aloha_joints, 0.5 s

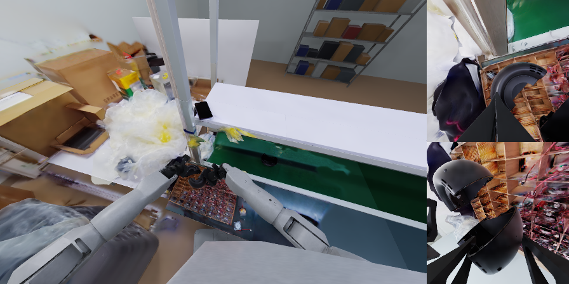R joints -15 -15 48 80 -123 -32 -50, 445 132 144, -1 65 -76, -39 -70 -59, 70. L joints 8 49 -41 -96 38 37 -5, 531 263 166, 54 -18 -82, -51 -84 -16, 0. Torso joints -65. Base. Camera 161 60 959, 60 0 -80, 0 -100 0
[0.134, 0.860, -0.719, -1.670, 0.662, 0.649, -0.080, 0.00, -0.260, -0.254, 0.831, 1.400, -2.147, -0.555, -0.870, 0.78, -0.065, 0.000, 0.000, 0.000]

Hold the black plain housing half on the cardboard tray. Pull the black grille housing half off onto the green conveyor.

[0.144, 0.870, -0.736, -1.671, 0.684, 0.646, -0.091, 0.00, -0.259, -0.255, 0.831, 1.405, -2.153, -0.554, -0.871, 0.72, -0.065, 0.000, 0.000, 0.000]
